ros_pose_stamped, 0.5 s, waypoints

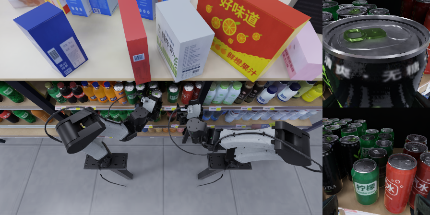R 229 -86 171, 97 20 -16, 20 -98 0, 75. L 283 60 111, 86 -45 -23, -46 -89 -2, 57. Camera -162 27 869, 47 1 -88, 0 -100 0
right_pose: {position: {x: 0.2294, y: -0.0863, z: 0.1706}, orientation: {x: -0.759, y: -0.078, z: -0.644, w: 0.063}}
right_gripper: {position: 0.0745}
left_pose: {position: {x: 0.2825, y: 0.0604, z: 0.1107}, orientation: {x: 0.761, y: -0.192, z: 0.604, w: 0.141}}
left_gripper: {position: 0.0573}

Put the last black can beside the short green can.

right_pose: {position: {x: 0.2239, y: -0.0832, z: 0.1587}, orientation: {x: -0.763, y: -0.099, z: -0.636, w: 0.068}}
right_gripper: {position: 0.0750}
left_pose: {position: {x: 0.2912, y: 0.0513, z: 0.1246}, orientation: {x: 0.748, y: -0.191, z: 0.617, w: 0.155}}
left_gripper: {position: 0.0430}
